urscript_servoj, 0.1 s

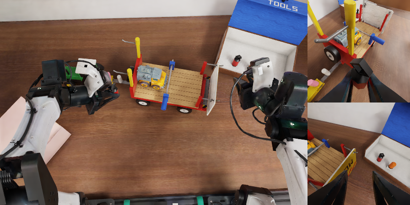R joints -11 63 44 -15 -23 -17, 348 -249 221, 81 25 -52, 31 -95 2, 40. L joints 5 91 59 -36 58 59, 339 135 175, 27 -83 -49, -93 -36 9, 22. Camera 23 28 898, 36 -2 -93, -4 -100 0
servoj([-0.1836, 1.1005, 0.7675, -0.2698, -0.4065, -0.2980]) # right
rq_move(152) # right
servoj([0.0788, 1.5948, 1.0326, -0.6242, 1.0041, 1.0239]) # left
rq_move(198) # left

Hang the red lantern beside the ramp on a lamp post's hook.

servoj([-0.3032, 1.2084, 0.7334, -0.1866, -0.5543, -0.4020]) # right
rq_move(153) # right
servoj([0.1462, 1.6600, 1.1490, -0.7354, 1.0299, 1.1623]) # left
rq_move(209) # left
